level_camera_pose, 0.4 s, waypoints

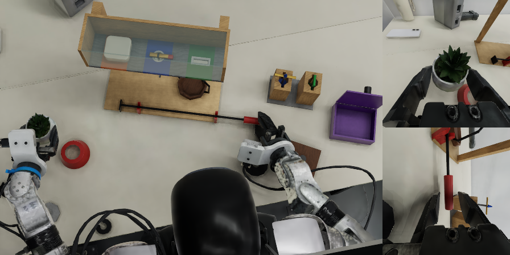R 159 1059 309, -30 47 83, 8 -86 51, 33. L -330 1007 278, -1 47 88, 100 2 1, 58. Camera 1085, 0 96 27, 100 0 0
R540765327470547583508414551033 L418752319499547588600502501058

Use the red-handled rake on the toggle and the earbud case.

R539765327470547583508415551034 L458752327525547585596500471018
